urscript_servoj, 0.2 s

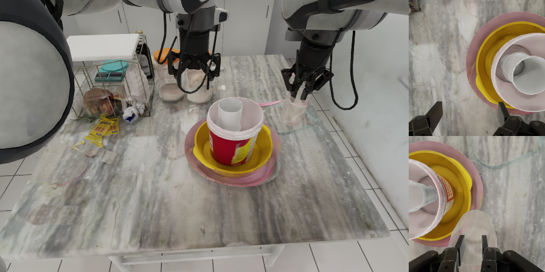R joints -4 1 2 -114 1 114 -4, 558 -259 304, 0 1 -100, 3 -100 -1, 26. L joints -18 12 -3 -96 3 106 -21, 584 46 325, 0 5 -100, -1 -100 -5, 78. Camera -4 0 717, 70 2 -72, 2 -100 -1
servoj([-0.0733, 0.0120, 0.0400, -1.9864, 0.0172, 1.9874, -0.0729]) # right
rq_move(178) # right
servoj([-0.3127, 0.2046, -0.0524, -1.6761, 0.0525, 1.8519, -0.3670]) # left
rq_move(29) # left

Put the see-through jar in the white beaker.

servoj([-0.0457, 0.0431, 0.0660, -1.8611, 0.0056, 1.8880, 0.0189]) # right
rq_move(62) # right
servoj([-0.2694, 0.1112, -0.0272, -1.8049, 0.0113, 1.8974, -0.2958]) # left
rq_move(0) # left
